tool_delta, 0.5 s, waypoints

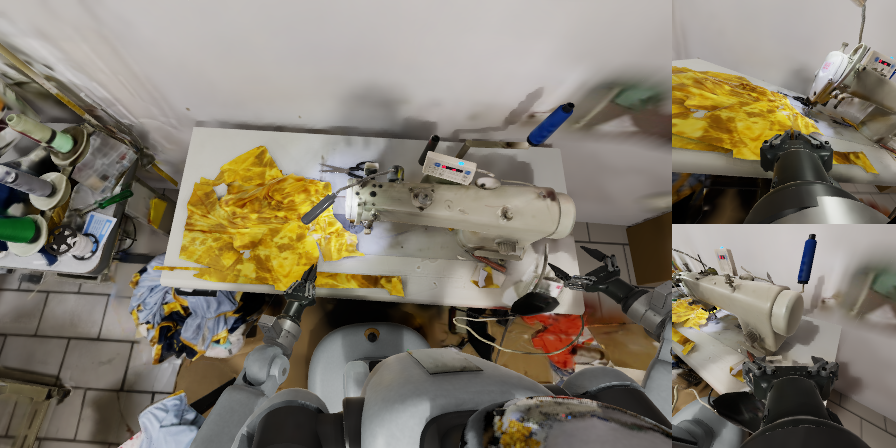R 597 881 200, -35 59 72, 90 1 43, 102. L -63 975 183, 33 36 87, 91 -37 -19, 9. Camera 1009, 0 95 31, 100 0 0

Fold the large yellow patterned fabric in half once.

L500501500500500501526
